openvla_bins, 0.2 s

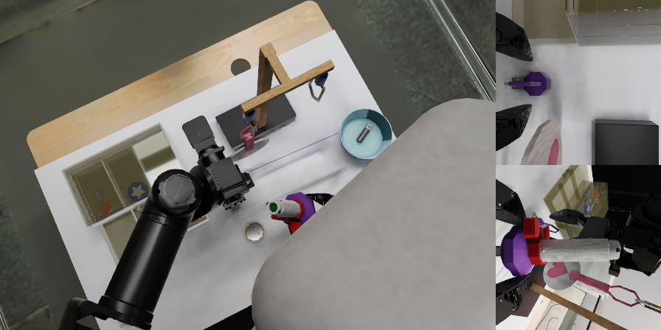R 103 92 888, -76 -50 41, 49 -86 -13, 66. L -44 66 986, 0 18 98, 89 -44 8, 59. Camera 1023, 0 -18 -98

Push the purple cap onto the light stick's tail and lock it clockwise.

128 128 128 128 128 128 68 129 129 135 128 128 128 165
